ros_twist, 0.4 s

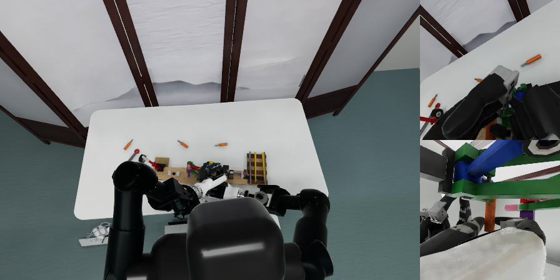R 364 13 137, 56 53 64, 14 70 -70, 12, tips -18 144 183, -14 176 188, -25 143 149, -46 148 144, -68 151 138. L 395 -13 174, 89 16 -42, -9 -85 -52, 15, tips 45 123 189, 45 179 195, 49 130 149, 69 135 140, 89 138 130. Camera -7 12 1143, 47 -3 -88, -7 -100 0

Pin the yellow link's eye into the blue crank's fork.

right_twist: {linear: {x: 0.004, y: -0.001, z: 0.001}, angular: {x: 0.00, y: 0.00, z: 0.00}}
right_gripper: {position: 0.028}
right_thumb: {thumb_x: 0.000, thumb_y: -0.004, thumb_z: 0.002}
right_index: {index_x: 0.000, index_y: 0.007, index_z: 0.001}
right_middle: {middle_x: 0.000, middle_y: 0.000, middle_z: 0.000}
right_ring: {ring_x: 0.000, ring_y: 0.000, ring_z: 0.000}
right_little: {little_x: 0.000, little_y: 0.000, little_z: 0.000}
left_twist: {linear: {x: -0.002, y: -0.001, z: -0.001}, angular: {x: 0.00, y: 0.00, z: 0.00}}
left_gripper: {position: 0.000}
left_thumb: {thumb_x: 0.000, thumb_y: 0.000, thumb_z: 0.000}
left_index: {index_x: 0.000, index_y: 0.000, index_z: 0.000}
left_middle: {middle_x: 0.000, middle_y: 0.000, middle_z: 0.000}
left_ring: {ring_x: 0.000, ring_y: 0.000, ring_z: 0.000}
left_little: {little_x: 0.000, little_y: 0.000, little_z: 0.000}
